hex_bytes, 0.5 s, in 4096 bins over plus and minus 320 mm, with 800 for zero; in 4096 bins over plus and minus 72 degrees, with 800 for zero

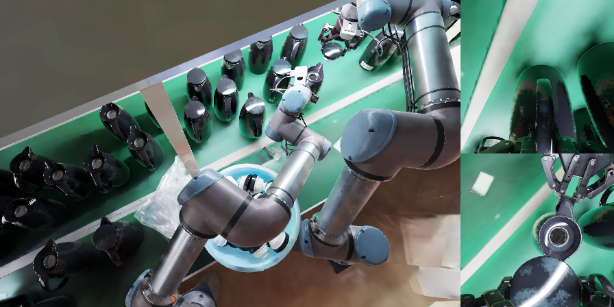R 399 739 689, 0 100 0, -95 0 32, 78. L 316 860 589, 38 71 60, -84 0 54, 19. Camera 1016, 0 94 34, 100 0 0

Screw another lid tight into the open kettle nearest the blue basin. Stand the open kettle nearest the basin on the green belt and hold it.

81F84381B80080080051D8098018057FF7FC800FF6
